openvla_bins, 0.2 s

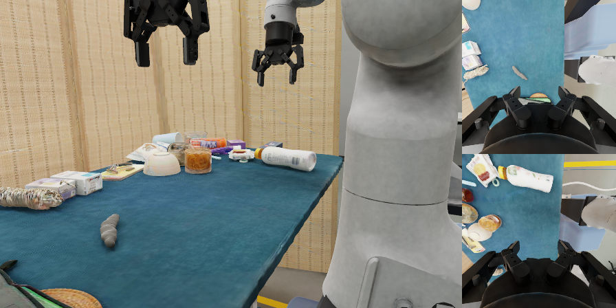R 126 -199 957, -6 100 -3, 86 4 -51, 85. L -100 -142 526, 0 98 19, 87 9 -49, 85. Camera 270, 0 -98 -20

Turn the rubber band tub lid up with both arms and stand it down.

100 149 143 92 141 153 255 128 128 128 128 128 128 255
